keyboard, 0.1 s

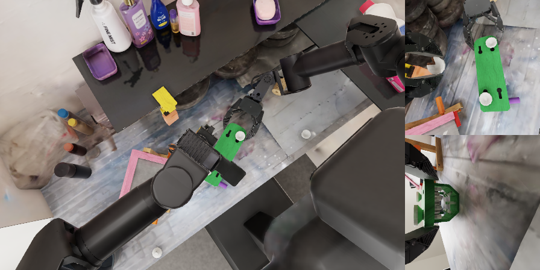R 125 896 201, -42 57 -70, 86 0 -51, 84. L -3 728 159, 2 94 35, -63 28 -72, 36. Camera 950, 0 98 22, 100 0 0

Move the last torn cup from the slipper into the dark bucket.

R> x40 L> a16 r13 s6 i3 e1 x36
